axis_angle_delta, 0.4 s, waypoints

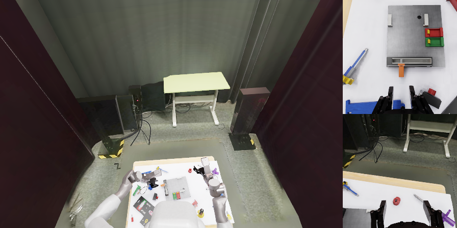R 469 -217 280, 81 16 -56, 17 -98 -2, 70. L 437 125 101, 9 -51 -85, -99 -16 -1, 30. Camera -55 -9 1386, 71 -2 -71, -6 -100 -3

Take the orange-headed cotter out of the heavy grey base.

left position: 0.1 -0.3 -1.3; rotation: 0.34 0.35 -0.88 2.3; gripper: 2.9
